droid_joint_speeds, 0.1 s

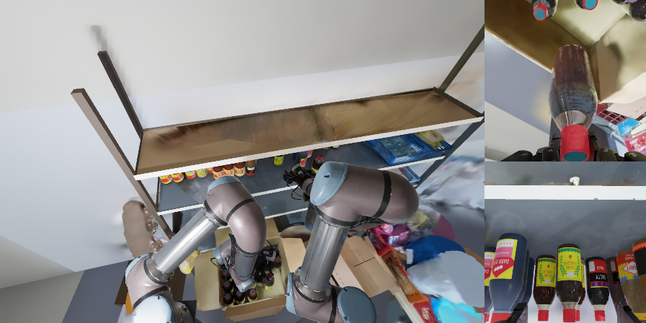R joints 71 -66 138 -222 -64 -13, 604 -249 159, 89 16 -44, -18 98 0, 87. L joints 31 -31 129 -200 -128 72, 202 -96 -185, -45 -45 -77, 71 -70 0, 29. Camera -92 26 992, 68 -1 -73, -4 -100 -2

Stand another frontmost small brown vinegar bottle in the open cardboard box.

[0.08, 0.23, -0.15, -0.09, -0.07, 0.03, 0.00, 0.00, 0.21, -0.10, -0.10, 0.00, 0.00, 1.00]
